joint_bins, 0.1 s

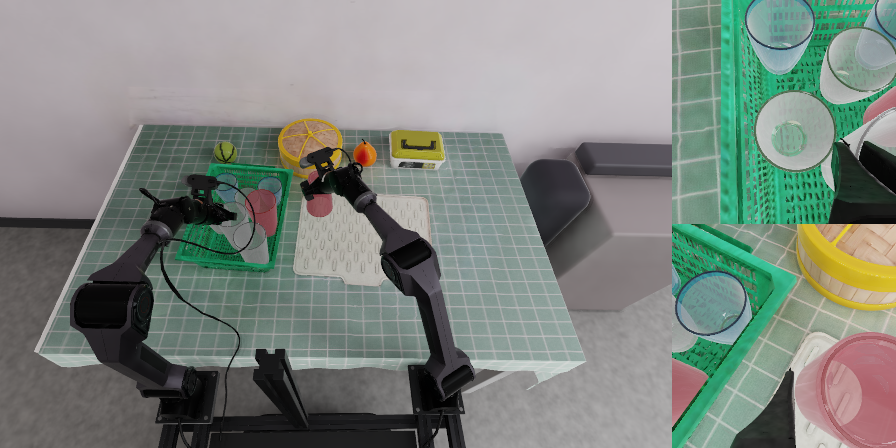R joints 28 131 -119 5 43 1, 538 -13 116, 57 31 -76, 47 -88 -1, 86. L joints -1 93 -65 -11 30 14, 426 256 128, 56 -15 -81, -19 -98 5, 11. Camera -147 -25 926, 56 -4 -83, -3 -100 3

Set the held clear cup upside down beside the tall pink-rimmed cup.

127 125 127 130 133 129 222 131 126 120 125 139 129 0
